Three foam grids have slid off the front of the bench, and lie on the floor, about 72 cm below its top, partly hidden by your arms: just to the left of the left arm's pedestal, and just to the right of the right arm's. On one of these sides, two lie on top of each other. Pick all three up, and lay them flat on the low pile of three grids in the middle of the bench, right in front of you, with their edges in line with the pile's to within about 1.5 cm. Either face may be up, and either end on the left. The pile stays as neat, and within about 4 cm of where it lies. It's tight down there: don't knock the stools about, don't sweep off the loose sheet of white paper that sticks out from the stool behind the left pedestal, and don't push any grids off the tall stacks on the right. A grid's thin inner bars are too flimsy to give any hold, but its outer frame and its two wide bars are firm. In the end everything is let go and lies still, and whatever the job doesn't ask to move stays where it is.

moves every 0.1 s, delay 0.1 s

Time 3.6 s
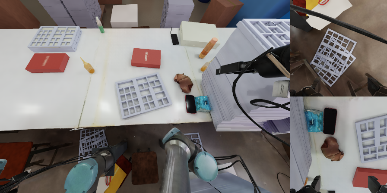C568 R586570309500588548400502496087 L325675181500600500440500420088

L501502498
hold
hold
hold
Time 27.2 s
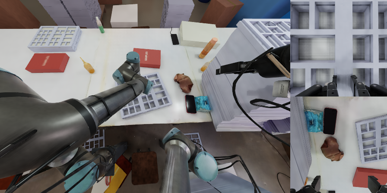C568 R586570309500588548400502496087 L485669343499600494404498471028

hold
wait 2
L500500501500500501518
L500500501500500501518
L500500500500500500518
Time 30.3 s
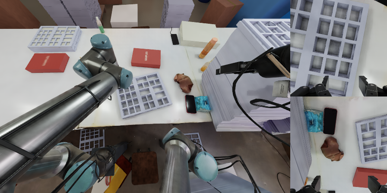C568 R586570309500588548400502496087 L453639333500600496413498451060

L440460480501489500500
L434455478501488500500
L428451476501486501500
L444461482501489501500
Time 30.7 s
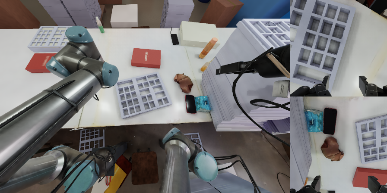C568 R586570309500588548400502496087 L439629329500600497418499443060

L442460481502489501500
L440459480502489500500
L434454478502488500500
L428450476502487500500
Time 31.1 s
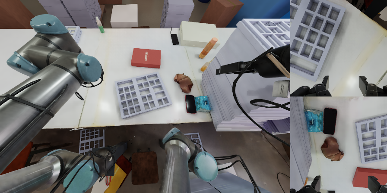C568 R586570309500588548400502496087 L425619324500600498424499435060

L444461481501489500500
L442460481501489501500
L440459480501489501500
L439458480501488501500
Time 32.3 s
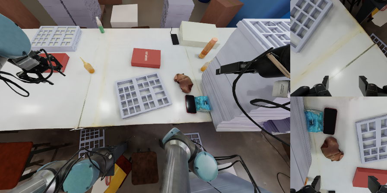C568 R586570309500588548400502496087 L391596313500600500440500420060

L498498499
hold
hold
hold
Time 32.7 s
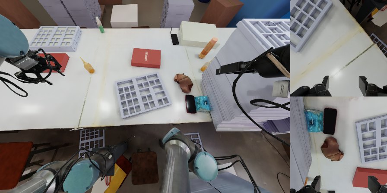C568 R586570309500588548400502496087 L390595313500600500440500420060

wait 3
L497503499
L486509497
L470518493
L449530486
L428543477
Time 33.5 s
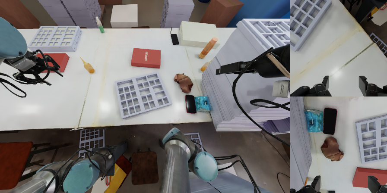C568 R586570309500588548400502496087 L387597312500600501440500420060

L409555464
L393566448
L414554455
L407560439
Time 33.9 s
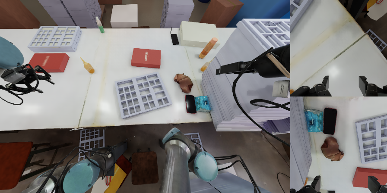C568 R586570309500588548400502496087 L367608305500600501440500420060

L403567421
L423554432
L417563412
L441547431
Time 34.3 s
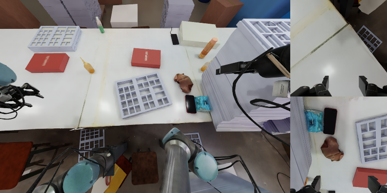C568 R586570309500588548400502496087 L345623289500600501440500420060

L435557409
L434566385
L448555402
L451562381
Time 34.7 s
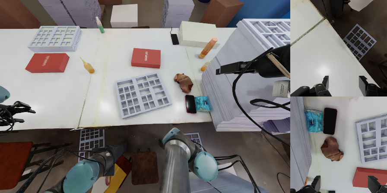C568 R586570309500588548400502496087 L328636268500600501440500420060

L468546410
L473553391
L481558374
L487548396
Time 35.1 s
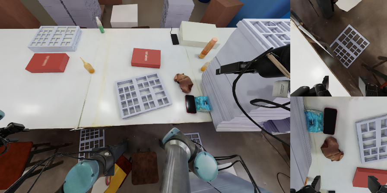C568 R586570309500588548400502496087 L318649243500600501440500420060

L496551384
L506552380
L508541405
L516541402
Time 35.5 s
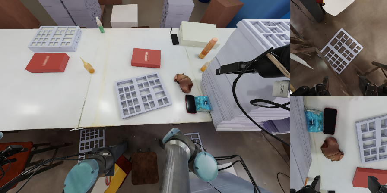C568 R586570309500588548400502496087 L316661215500600501440500420060

L522539407
L526537411
L527533422
L523525441
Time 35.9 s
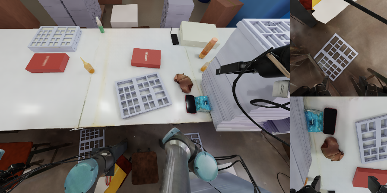C568 R586570309500588548400502496087 L320670192500600501440500420060

L516517462
L510510478
L506506489
L503503495
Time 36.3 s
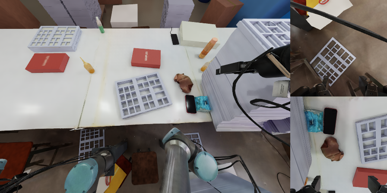C568 R586570309500588548400502496087 L324675181500600501440500420060

L502502498
L501501499
hold
hold
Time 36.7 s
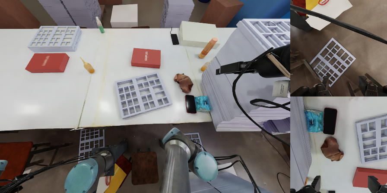C568 R586570309500588548400502496087 L325675180500600500440500420060

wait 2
L498501501
L492505502500499500500
L483512504500497500500
L470520506500495500500
L459530508500493500500
L448542510500490500500
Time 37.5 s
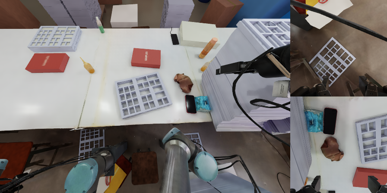C568 R586570309500588548400502496087 L322678181500600500442500419060

L439555512500488500500
L433569514500486500500
L429584516500485500500
L429599518500483500500
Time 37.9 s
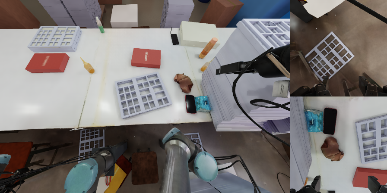C568 R586570309500588548400502496087 L308690183500600500450501413060

L432615519500482500500
L449593515500486500500
L455604515500485500500
L461617516500484500500
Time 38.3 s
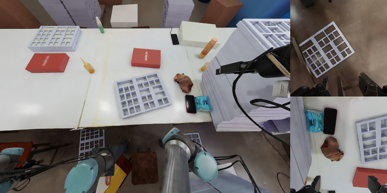C568 R586570309500588548400502496087 L292714187500600500462501407060

L467637517500482500500
L476612514500486501500
L485623513500485501500
L495633513500484501500
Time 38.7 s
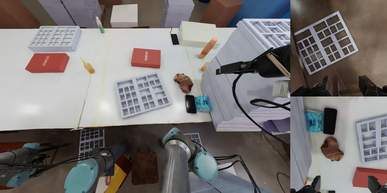C568 R586570309500588548400502496087 L284743191500600500475500403060

L499607510500487500500
L509621509500486500500
L520630508500485500500
L519604506500488500500
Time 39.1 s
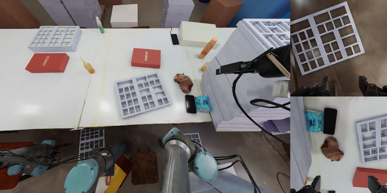C568 R586570309500588548400502496087 L283771193500600500487500401060

L529615505500487500500
L539620504500486500500
L534595503500489500500
L543601502500488500500
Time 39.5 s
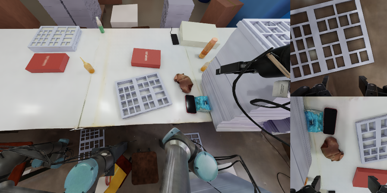C568 R586570309500588548400502496087 L290799194500600500498500400060

L551602500500487500500
L560605498500487500500
L565603497500487500500
L565593496500488500500
